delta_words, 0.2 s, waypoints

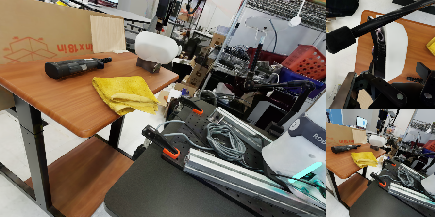R 13 65 687, 1 99 16, -20 16 -97, 88. Camera 253, 16 51 85, 95 -30 0

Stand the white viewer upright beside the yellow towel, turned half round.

R right 9 up 16 near 8 cw 1 tipright 1 open 1
